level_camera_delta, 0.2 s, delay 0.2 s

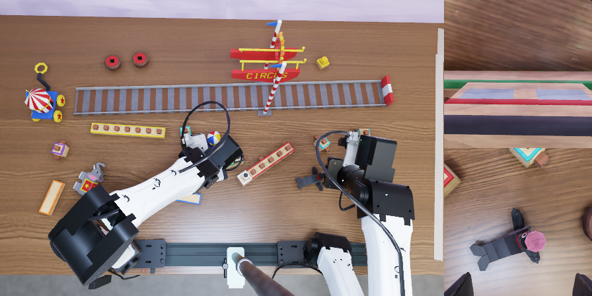R 302 744 166, 6 91 41, 99 1 -16, 48. L -38 856 180, -7 97 22, 96 1 26, 80. Camera 912, 2 96 28, 100 -2 0

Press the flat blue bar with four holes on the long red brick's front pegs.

R500500500500500500499 L502494501501501499501
